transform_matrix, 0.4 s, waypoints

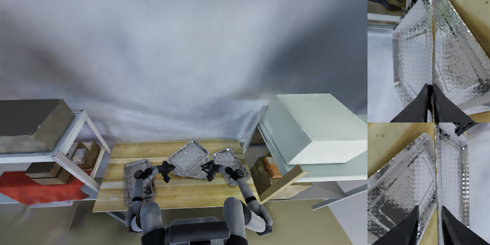R 434 -120 128, 33 81 -49, 45 32 83, 26. L 456 96 113, 27 -87 -41, -26 35 -90, 6. Camera -53 47 1164, 68 -4 -73, -5 -100 0
right matrix: -0.829 0.454 0.327 0.434 0.492 0.316 0.811 -0.120 0.264 0.833 -0.486 0.128; gripper: 0.026
left matrix: -0.926 -0.263 0.270 0.456 -0.352 0.345 -0.870 0.096 0.135 -0.901 -0.412 0.113; gripper: 0.006

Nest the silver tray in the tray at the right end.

right matrix: -0.861 0.419 0.287 0.437 0.442 0.340 0.830 -0.113 0.250 0.842 -0.478 0.134
left matrix: -0.927 -0.267 0.262 0.455 -0.347 0.355 -0.868 0.093 0.139 -0.896 -0.422 0.108; gripper: 0.000
